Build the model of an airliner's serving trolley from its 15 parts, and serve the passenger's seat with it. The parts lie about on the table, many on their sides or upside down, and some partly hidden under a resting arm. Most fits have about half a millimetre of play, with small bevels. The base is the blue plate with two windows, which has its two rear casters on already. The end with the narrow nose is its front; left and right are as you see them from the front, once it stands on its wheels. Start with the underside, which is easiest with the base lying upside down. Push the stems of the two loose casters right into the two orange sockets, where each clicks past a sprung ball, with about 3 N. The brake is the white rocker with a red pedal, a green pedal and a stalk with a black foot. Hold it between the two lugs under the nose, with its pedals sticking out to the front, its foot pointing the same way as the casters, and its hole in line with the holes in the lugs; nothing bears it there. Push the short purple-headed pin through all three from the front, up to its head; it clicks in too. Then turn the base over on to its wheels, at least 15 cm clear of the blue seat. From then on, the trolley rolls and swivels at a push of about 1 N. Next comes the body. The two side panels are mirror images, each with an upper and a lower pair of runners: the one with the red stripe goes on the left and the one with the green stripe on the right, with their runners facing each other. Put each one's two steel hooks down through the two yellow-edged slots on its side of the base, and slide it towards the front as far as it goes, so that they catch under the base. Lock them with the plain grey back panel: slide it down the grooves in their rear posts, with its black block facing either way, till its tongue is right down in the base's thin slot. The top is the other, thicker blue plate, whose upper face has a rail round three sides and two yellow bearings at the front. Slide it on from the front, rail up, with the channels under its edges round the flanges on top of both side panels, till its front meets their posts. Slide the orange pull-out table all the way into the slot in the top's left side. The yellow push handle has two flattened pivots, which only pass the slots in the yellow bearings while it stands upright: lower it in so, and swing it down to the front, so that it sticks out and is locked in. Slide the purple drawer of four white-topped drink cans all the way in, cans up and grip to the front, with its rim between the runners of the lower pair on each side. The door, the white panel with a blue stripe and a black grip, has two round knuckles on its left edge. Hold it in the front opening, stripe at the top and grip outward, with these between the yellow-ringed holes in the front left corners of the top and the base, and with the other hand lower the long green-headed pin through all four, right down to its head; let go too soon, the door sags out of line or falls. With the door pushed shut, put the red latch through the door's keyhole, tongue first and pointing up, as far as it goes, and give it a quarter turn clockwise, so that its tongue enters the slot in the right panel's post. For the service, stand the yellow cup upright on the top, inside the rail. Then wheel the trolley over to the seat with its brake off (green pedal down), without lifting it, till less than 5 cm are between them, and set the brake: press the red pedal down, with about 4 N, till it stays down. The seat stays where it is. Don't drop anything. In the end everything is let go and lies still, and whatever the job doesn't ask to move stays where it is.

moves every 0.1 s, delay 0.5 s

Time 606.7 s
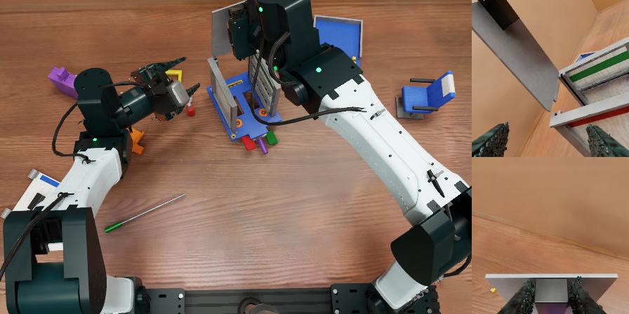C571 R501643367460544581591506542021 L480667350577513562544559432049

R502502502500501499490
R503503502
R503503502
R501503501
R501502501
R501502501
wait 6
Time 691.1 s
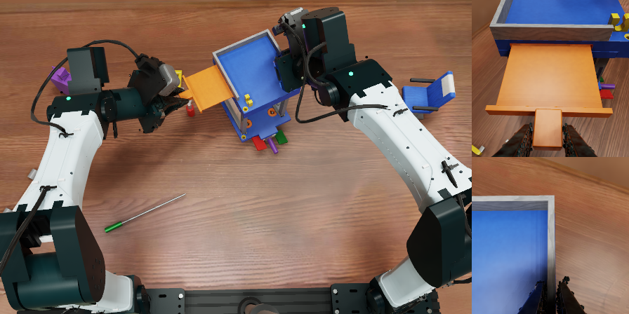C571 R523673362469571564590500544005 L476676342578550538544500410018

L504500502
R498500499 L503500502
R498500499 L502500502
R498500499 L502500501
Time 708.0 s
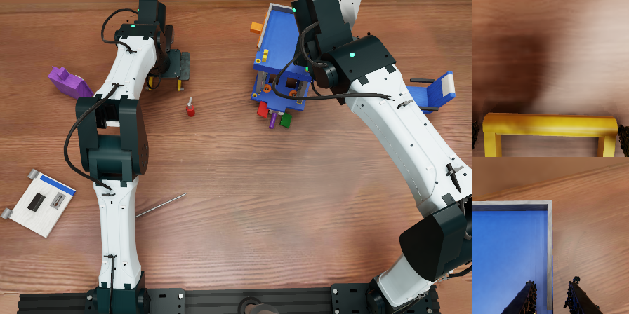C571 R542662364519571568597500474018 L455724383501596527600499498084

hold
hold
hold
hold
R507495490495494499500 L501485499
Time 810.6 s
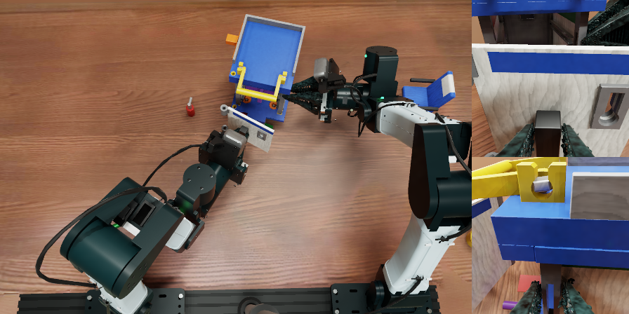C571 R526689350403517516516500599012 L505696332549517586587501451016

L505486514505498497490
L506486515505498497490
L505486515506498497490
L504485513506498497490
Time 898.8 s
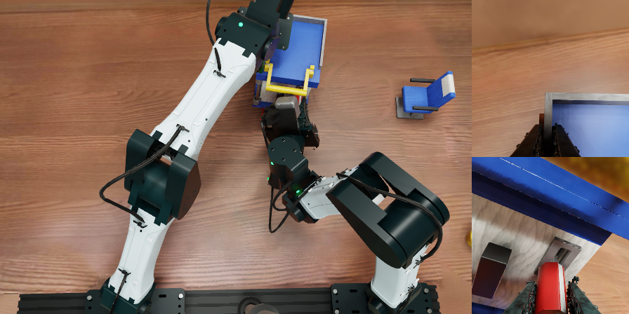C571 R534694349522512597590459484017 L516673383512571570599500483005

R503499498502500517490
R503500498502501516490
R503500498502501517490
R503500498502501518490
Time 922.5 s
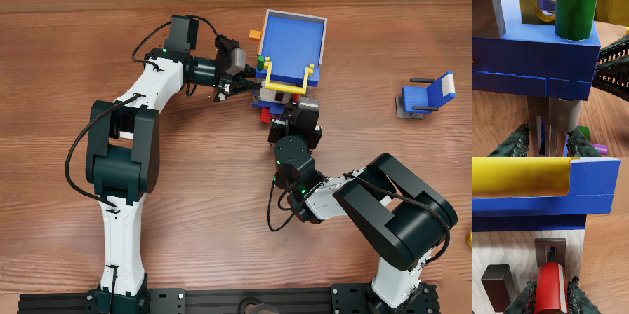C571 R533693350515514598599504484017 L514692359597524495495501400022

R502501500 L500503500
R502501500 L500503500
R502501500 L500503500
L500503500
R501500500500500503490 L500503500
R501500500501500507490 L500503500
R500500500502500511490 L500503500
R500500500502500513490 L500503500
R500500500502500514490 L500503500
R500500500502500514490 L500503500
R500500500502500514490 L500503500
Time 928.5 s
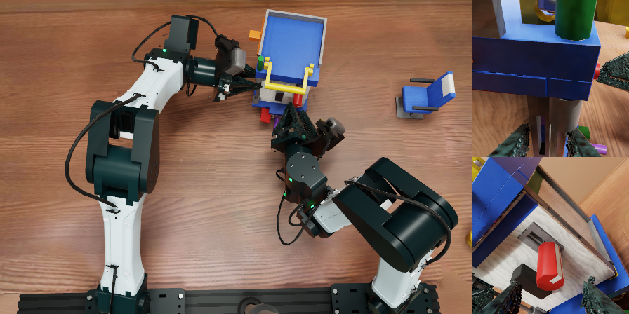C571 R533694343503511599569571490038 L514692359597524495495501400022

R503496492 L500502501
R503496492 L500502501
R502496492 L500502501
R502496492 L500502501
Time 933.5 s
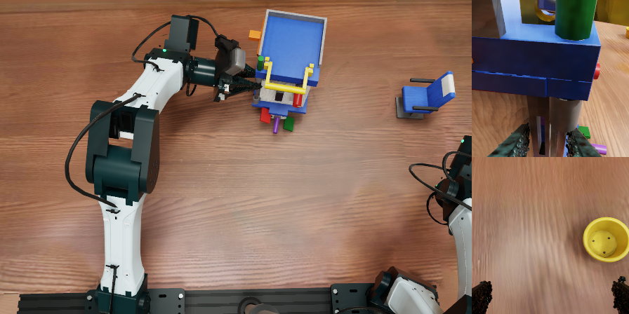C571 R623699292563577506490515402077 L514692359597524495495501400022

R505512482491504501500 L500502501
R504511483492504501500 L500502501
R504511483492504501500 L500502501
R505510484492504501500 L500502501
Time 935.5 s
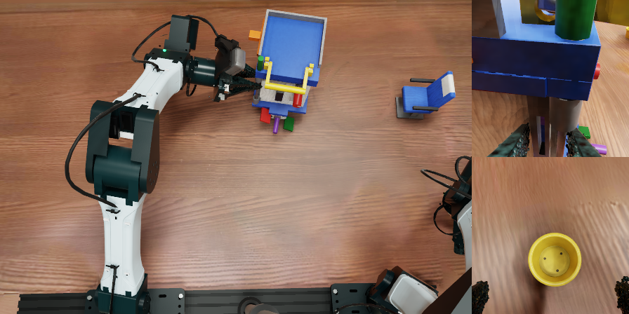C571 R628706281561578486477501403081 L514692359597524495495501400022

R511520496 L500502501
R510524493 L500502501
R503516495497498503500 L500502501
R503513498498498503500 L500502501
R504513500 L500502501
R504514499 L500502501
R502513499500498503500 L500502501
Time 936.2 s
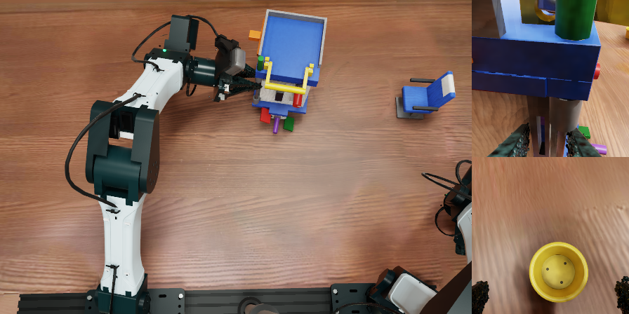C571 R631709280563576486475503403081 L514692359597524495495501400022

R501510500501498503500 L500502501
R501509501501498503500 L500502501
R501509501501498503500 L500502501
R502510502501498503500 L500502501
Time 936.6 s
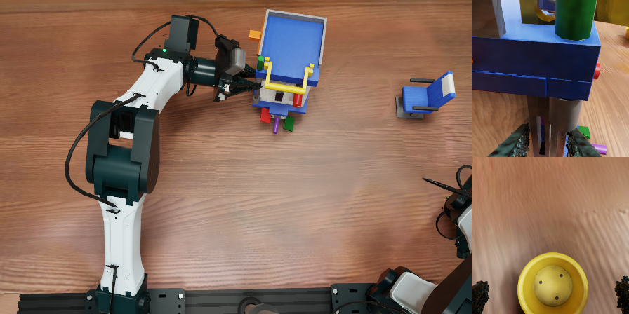C571 R634713279563576484475500403081 L514692359597524495495501400022

R502510501501498503500 L500502501
R500507502501498503495 L500502501
R498505502501498503495 L500502501
R498503503 L500502501
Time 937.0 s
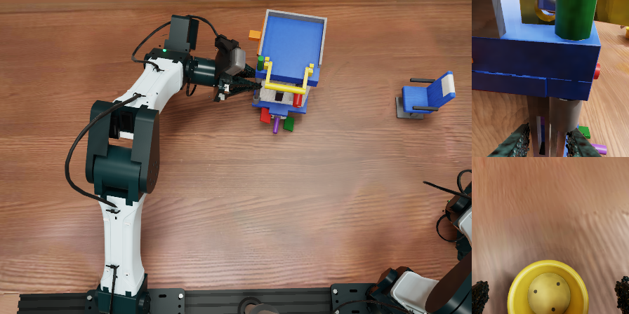C571 R635716278563576484475500403081 L514692359597524495495501400022

R498503503 L500502501
R498503504 L500502501
R498503504 L500502501
R498502503501499501494 L500502501
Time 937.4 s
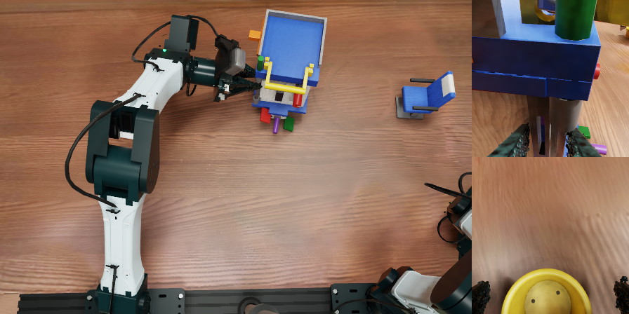C571 R637718277562576484476499403078 L514692359597524495495501400022

R499501502501500501494 L500502501
R499500502501500500495 L500502501
L500502501
L500502501
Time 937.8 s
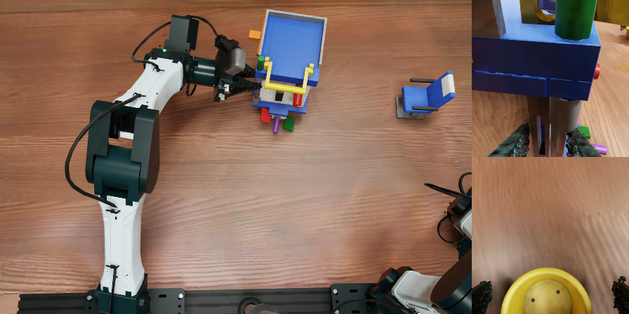C571 R636718277562577484476499403077 L514692359597524495495501400022

L500502501
L500502501
L500502501
R500500500500500500494 L500502501
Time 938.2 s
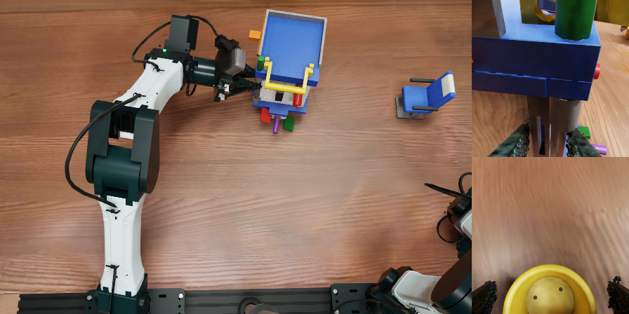C571 R636719278561578485477500403070 L514692359597524495495501400022

R500500500500501500494 L500502501
R500500500500500500495 L500502501
L500502501
L500502501
L500502501
L500502501
L500502501
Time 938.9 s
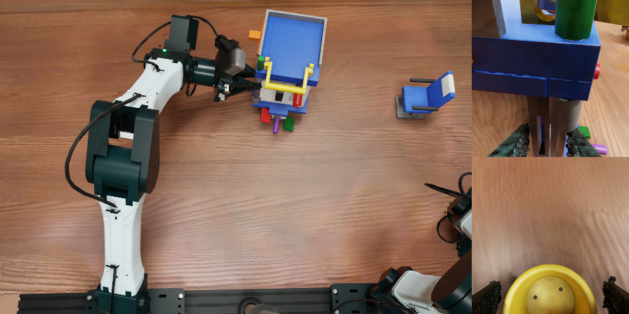C571 R636719278561578485477500403064 L514692359597524495495501400022

R500500500500500500494 L500502501
R500500500500500500494 L500502501
R500500500500500500488 L500502501
R500500500500500500488 L500502501
R500500500500500500489 L500502501
R500500500500500500491 L500502501
R500500500500500500494 L500502501
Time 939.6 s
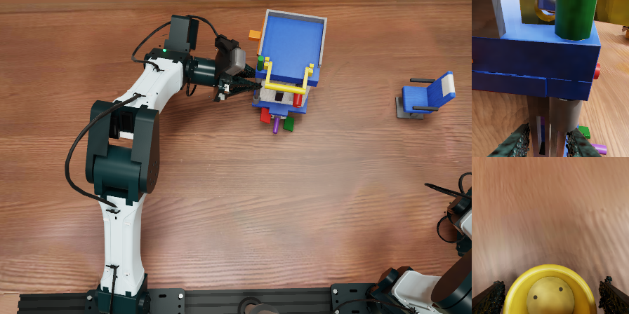C571 R636719278561578485476500403058 L514692359597524495495501400022

R500500500500500500494 L500502501
R500500500500500500504 L500502501
L500502501
L500502501
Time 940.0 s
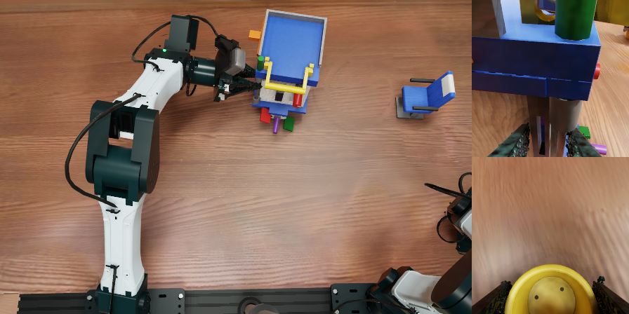C571 R636719278561578485476500403050 L514692359597524495495501400022

L500502501
L500502501
L500502501
L500502501
L500502501
L500502501
L500502501
L500502501
L500502501
L500502501
R500489502500495500500 L500502501
R500478503500491500500 L500502501
R499466509500486499500 L500502501
R501459514501483498500 L500502501
R501455519502481498500 L500502501
R501451526503479497500 L500502501
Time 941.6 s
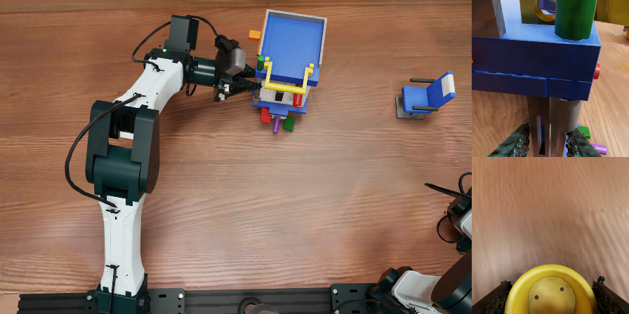C571 R636719278561578485477500403050 L514692359597524495495501400022

R498448530503478497500 L500502501
R495447531503477497500 L500502501
R491446535504476497500 L500502501
R488445538504476497500 L500502501
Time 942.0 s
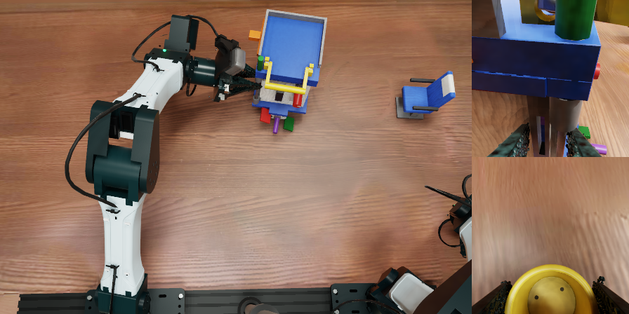C571 R633712278560579490488497401050 L514692359597524495495501400022

R483445540504476497500 L500502501
R480445541504476497500 L500502501
R476445543504476497500 L500502501
R473445544505476498500 L500502501
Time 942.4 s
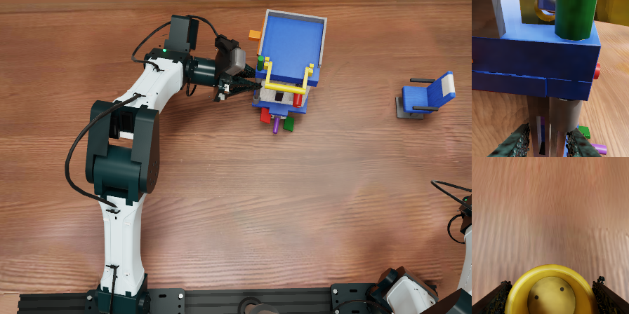C571 R631699283561580502508497400050 L514692359597524495495501400022

R469447545505477498500 L500502501
R466451546504477499500 L500502501
R467459542503479499500 L500502501
R470464537503482499500 L500502501
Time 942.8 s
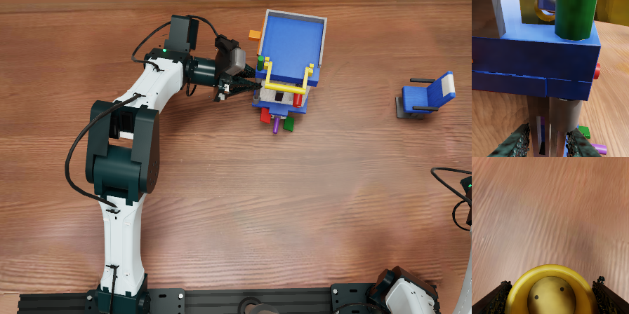C571 R624686294558580517531497405050 L514692359597524495495501400022

R471468533503484499500 L500502501
R480475524503489500500 L500502501
R479476524503489500500 L500502501
R475475526502487500500 L500502501
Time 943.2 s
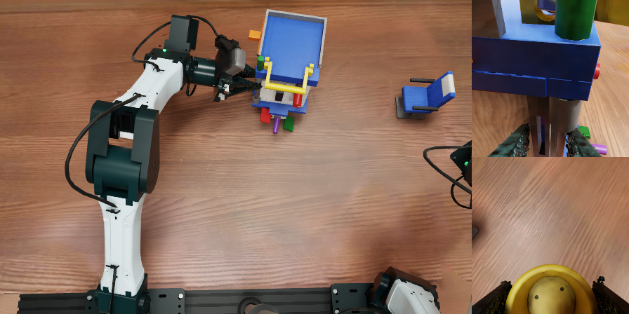C571 R614671308552579532554498416050 L514692359597524495495501400022

R469472532503485500500 L500502501
R476476524503488500500 L500502501
R475478524503488500500 L500502501
R472478525502487500500 L500502501
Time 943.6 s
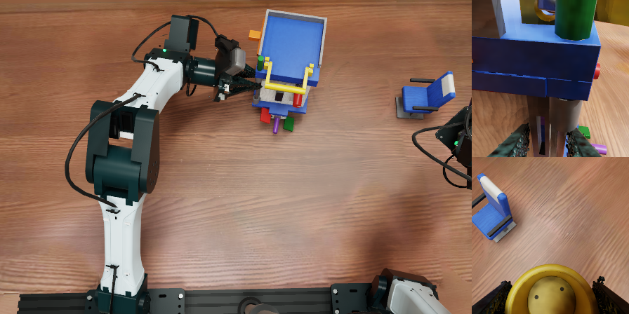C571 R606665317547579540566499425050 L514692359597524495495501400022

R467476530503485500500 L500502501
R474480523503488500500 L500502501
R473481523503488500500 L500502501
R470480525502486500500 L500502501
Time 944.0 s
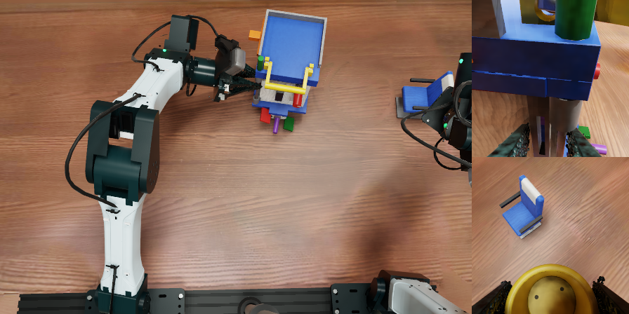C571 R598660325542579545575499434050 L514692359597524495495501400022

R465479530502484500500 L500502501
R473483522502487500500 L500502501
R471485521502487501500 L500502501
R468484524502486501500 L500502501
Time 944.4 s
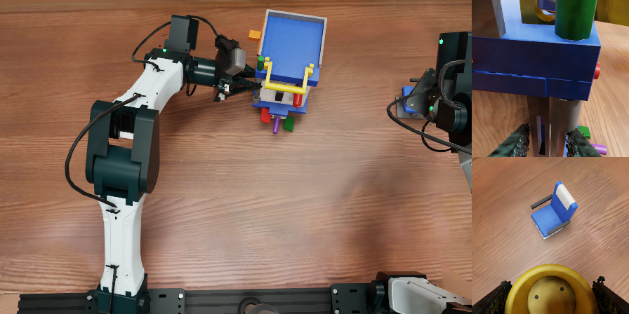C571 R589656332536579550582499443050 L514692359597524495495501400022

R462483529502484501500 L500502501
R471487520502487500500 L500502501
R471488519502487500500 L500502501
R467487522502486501500 L500502501
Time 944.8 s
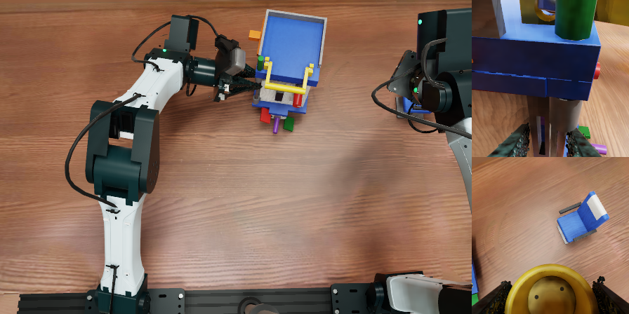C571 R580653340529579554589499454050 L514692359597524496495501400022

R462486527503484501500 L500502501
R460491527502482501500 L500502501
R459492526502481501500 L500502501
R462491524502483501500 L500502501
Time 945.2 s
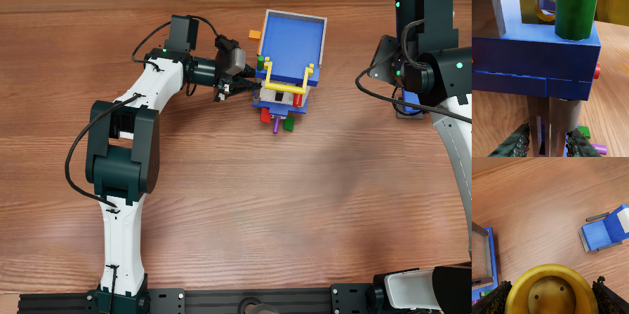C571 R571652347522579557594499465050 L514692359597524496495501400022

R461492525503482501500 L500502501
R459494525503481501500 L500502501
R465494520503483501500 L500502501
R463497520503482501500 L500502501
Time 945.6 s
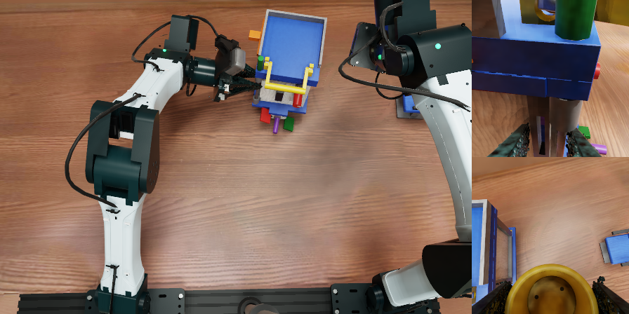C571 R561652355514579559598499478050 L514692359597524496495501400022

R461499522503480501500 L500502501
R459502523503478501500 L500502501
R462505519502478501500 L500502501
R471501512502482501500 L500502501
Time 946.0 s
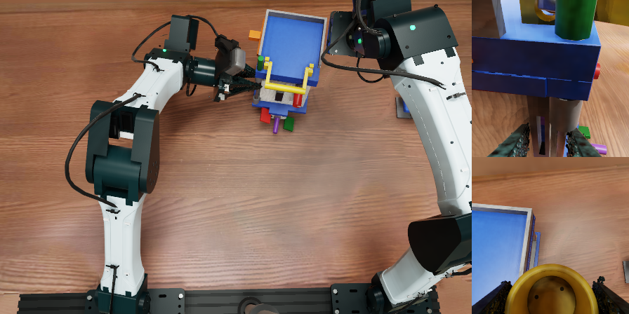C571 R550653363505579561600499494050 L514692359597524496495501400022

R474498510503484502500 L500502501
R476497509504485502500 L500502501
R477498509503486502500 L500502501
R480500506502487502500 L500502501
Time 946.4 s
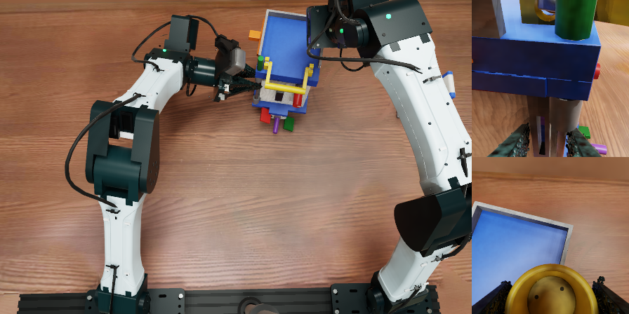C571 R541656369495579561599499510050 L514692359597524496495501400022

R482500506502488502500 L500502501
R484498505503489502500 L500502501
R486500504502490502500 L500502501
R488503504501491501500 L500502501
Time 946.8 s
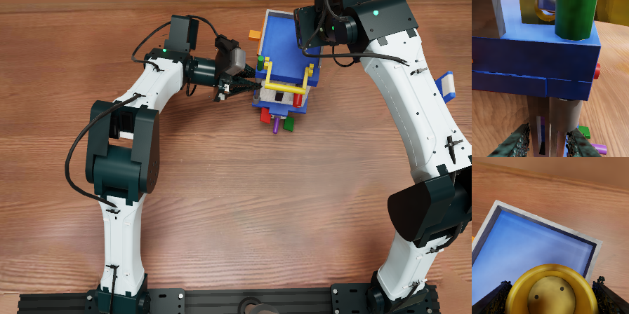C571 R535660372487579560597499522050 L514692359597524496495501400022

R489508504500491501500 L500502501
R490508504500492501500 L500502501
R492505502500493501500 L500502501
R493504500500495501500 L500502501
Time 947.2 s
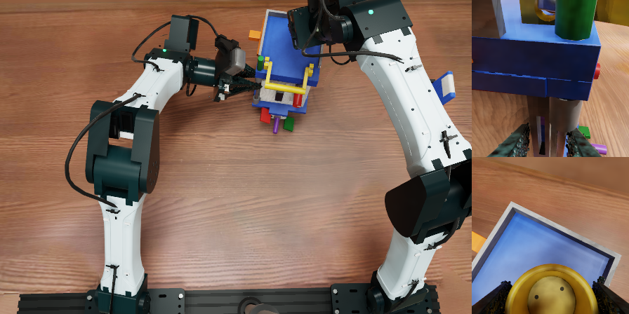C571 R532661373481578559595499530050 L514692359597524496495501400022

R494504500500496501500 L500502501
R495504500499496501500 L500502501
R496503500499497501500 L500502501
R496502500 L500502501
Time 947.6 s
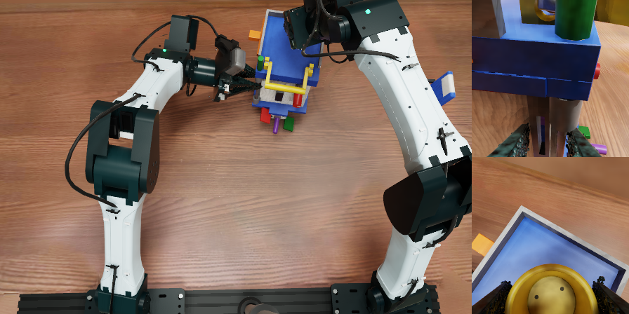C571 R530662374478578559593499536050 L514692359597524496495501400022

R497501500 L500502501
L500502501
L500502501
L500502501
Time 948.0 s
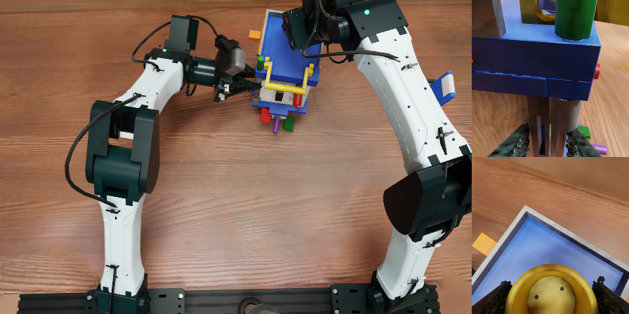C571 R529662374476578558593500538050 L514692359597524496495501400022

L500502501
L500502501
R501498501 L500502501
R501498501 L500502501
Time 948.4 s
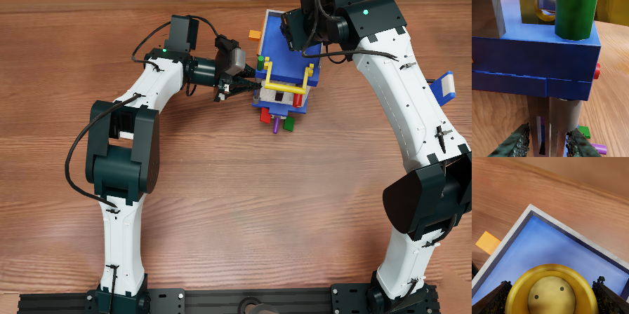C571 R529663374475578557592501539050 L514692359597524496495501400022

R500498501 L500502501
R500498500 L500502501
R500497500 L500502501
R500497500 L500502501
R499502500 L500502501
R498506500 L500502501
R498509499 L500502501
R499514497 L500502501
R499516495 L500502501
R499514495 L500502501
R499512495 L500502501
R499510494 L500502501
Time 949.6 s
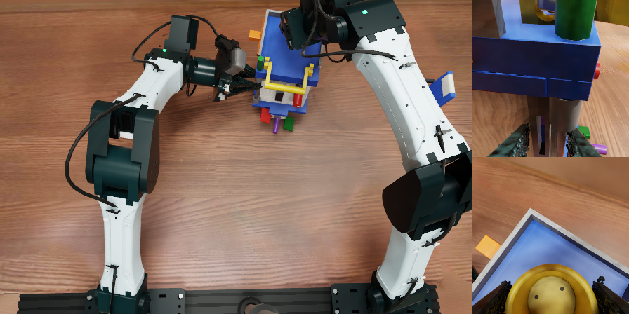C571 R528663375474577559592501539050 L514692359597524496495501400022

R499508495 L500502501
R499507494 L500502501
R499504494 L500502501
R499502494 L500502501
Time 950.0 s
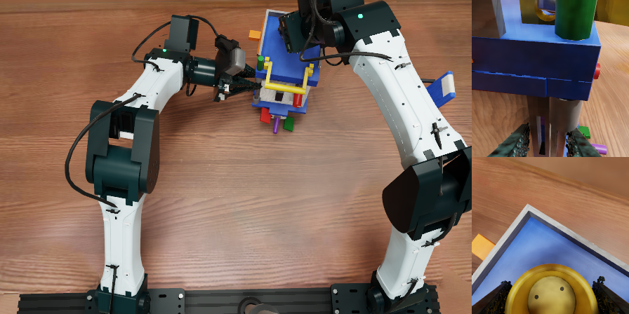C571 R528667376475577558592501539050 L514692359597524496495501400022

R499502494 L500502501
R499501494 L500502501
R499499494 L500502501
R499500494 L500502501
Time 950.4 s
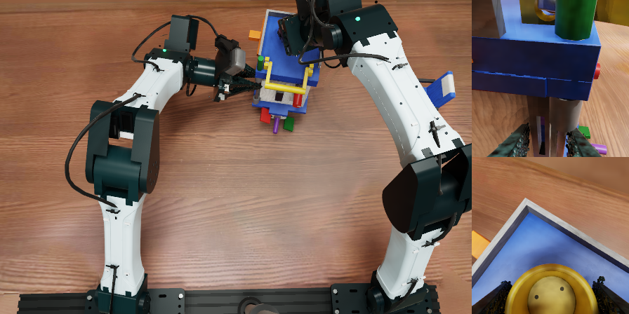C571 R528669376475578558592501539050 L514692359597524496495501400022

R499500495 L500502501
R500499497 L500502501
L500502501
L500502501
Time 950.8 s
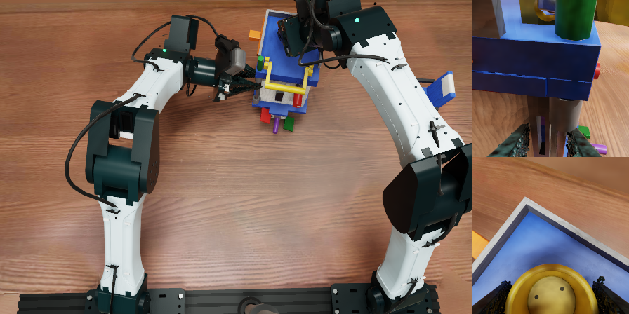C571 R528670376475578558592501540050 L514692359597524496495501400022

L500502501
L500502501
R501499499500499500521 L500502501
R501499500500499500521 L500502501
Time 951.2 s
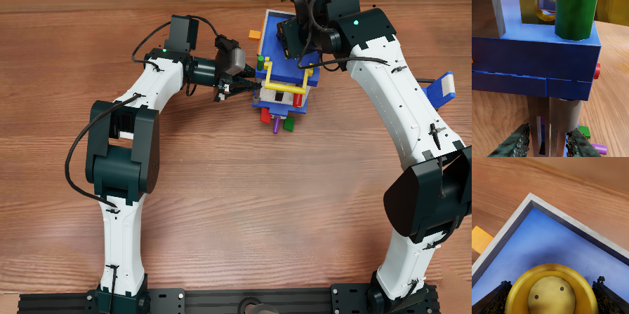C571 R528670375475578558592501540050 L514692359597524496495501400022

R500498501501499500512 L500502501
R500496502 L500502501
R500496502 L500502501
R500496502 L500502501
R500497502 L500502501
R500497502 L500502501
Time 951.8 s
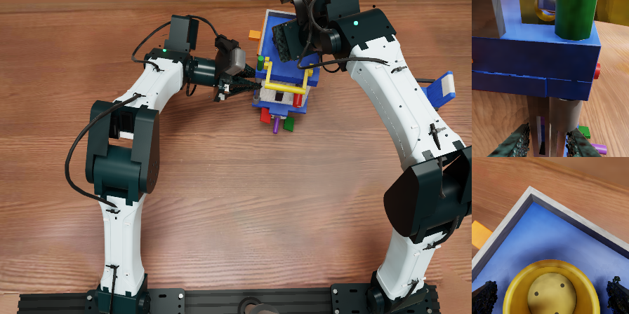C571 R528670374475579556592501540070 L514692359597524496495501400022

R503491499 L500502501
R505486496 L500502501
R507478491 L500502501
R508470487 L500502501
R508462486 L500502501
R507457487503500501500 L500502501
R505465494504500502500 L500502501
R503477500504500502500 L500502501
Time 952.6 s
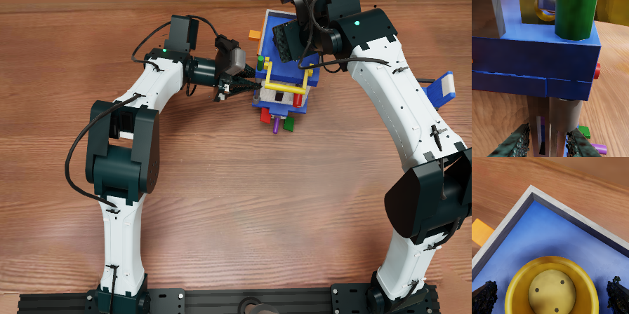C571 R528669373475579556592501540070 L514692359597524496495501400022

R502489503 L500502501
R502494504 L500502501
R502494504 L500502501
R502495504 L500502501
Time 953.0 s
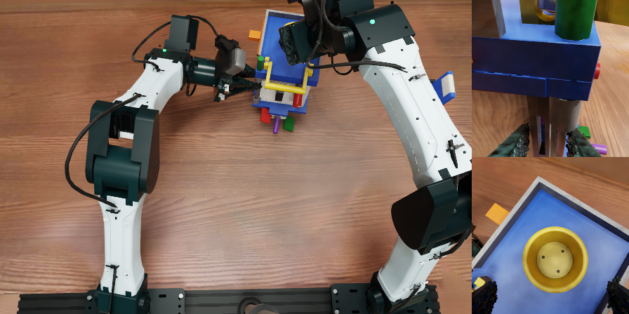C571 R530661367475580555591500540070 L514692359597524496495501400022

R502497503 L500502501
R502501503 L500502501
R502502502 L500502501
R501503502 L500502501
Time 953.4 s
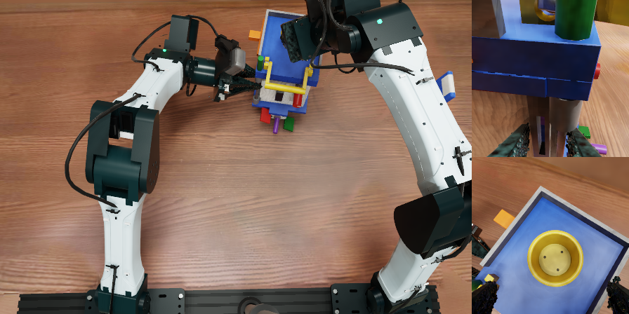C571 R530658366475579557591500541070 L514692359597524496495501400022

R500504501 L500502501
R500505501 L500502501
R500505501 L500502501
R500505501 L500502501
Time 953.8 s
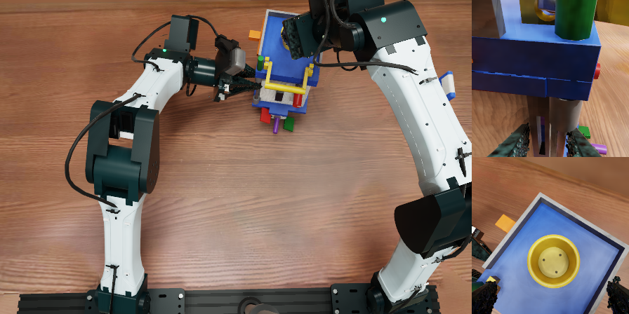C571 R531656367474578558591500541070 L514692359597524496495501400022

R499504501 L500502501
R500504501 L500502501
R505501494500499496500 L500502501501500502505
R510497487501497493500 L500502501
R516494479501495489495 L500502501
R521490473502494487495 L500502502
R525484469505493486490 L500502502
R528482467507492485492 L500502502
R530486464506491483491 L502502502
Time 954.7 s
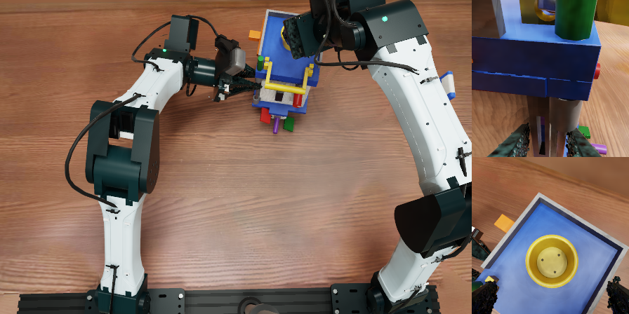C571 R531656367474578557591500542070 L514692359597524495495501400022

R532491463505491482494 L504502501
R533497463505491481491 L505502500
R534501462505490480494 L507503499
R534504462505490479491 L510503498
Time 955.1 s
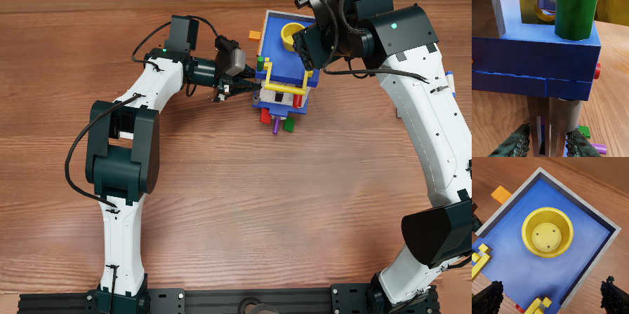C571 R535656360478581555587491548060 L514692359597524495495501400021

R534506463505489479494 L513503497
R533510465505489479491 L515502496
R533514466505489479493 L517502496499499502500
R524510476504492484500 L513503497
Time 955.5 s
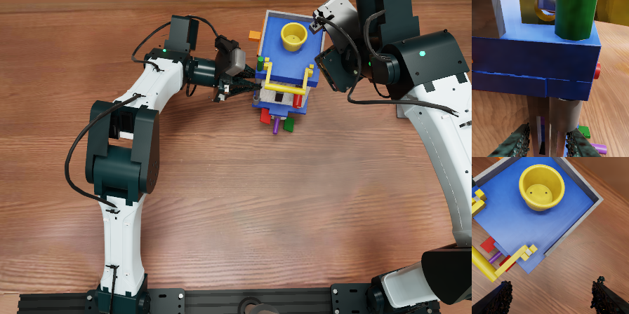C571 R544654349485581556579476556049 L514692359597524495495501400021

R523513477504492483493 L513503496
R524519476504491482495 L514502496
R521517478502494485500 L511503497
R521518479503493485493 L514502496
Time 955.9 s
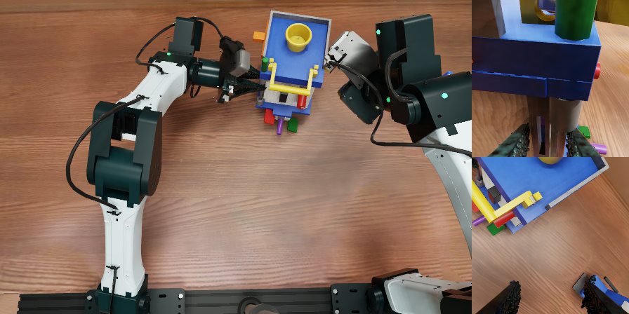C571 R553657337493581558566460564037 L517692358597524496495501400021

R521523479504492484495 L517502495499498501500
R524534474503491481491 L520502494
R522536475503490480493 L522503493
R520539479502490479491 L522502494498498502500
